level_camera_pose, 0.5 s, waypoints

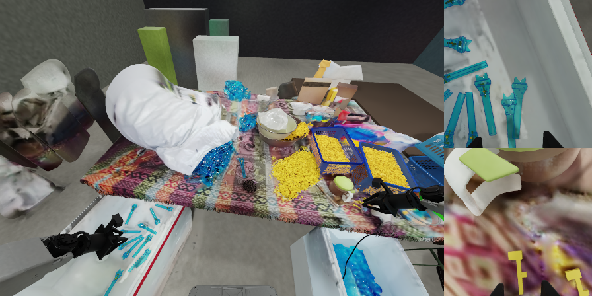R 655 669 289, -39 87 30, 77 13 62, 21. L -422 714 165, 31 88 35, 75 0 -66, 35. Base. Camera 715, 0 72 69, 100 0 0
R664667322461587530577513562021 L394679291531588535575500434035 B500500500

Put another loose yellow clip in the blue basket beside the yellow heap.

R663672323460587529576514564022
